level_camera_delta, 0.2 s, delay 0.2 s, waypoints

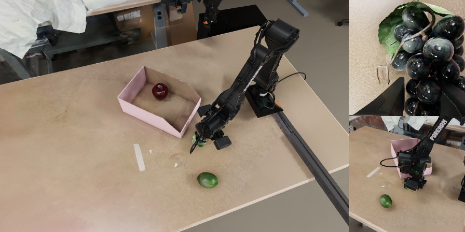R 142 838 424, -20 98 6, -40 -14 90, 24. Camera 878, 0 85 52, 100 0 0

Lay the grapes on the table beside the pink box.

R504493495500501502511
